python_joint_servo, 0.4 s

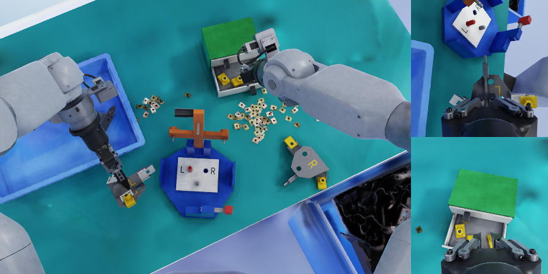R joints -142 -62 79 81 125 -25 16, 644 -110 73, 45 18 -87, 42 -91 3, 18. L joints 130 68 -42 -78 -95 25 71, 349 176 102, -58 -38 -72, -60 -39 70, 4. Camera 115 3 1254, 29 0 -96, -2 -100 0
right.servo_j([-2.474, -1.086, 1.384, 1.412, 2.178, -0.430, 0.274])
right.gripper.move(0.018)
left.servo_j([2.263, 1.195, -0.739, -1.362, -1.664, 0.429, 1.235])
left.gripper.move(0.004)

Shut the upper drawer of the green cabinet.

right.servo_j([-2.437, -1.127, 1.303, 1.312, 2.099, -0.538, 0.056])
right.gripper.move(0.019)
left.gripper.move(0.000)
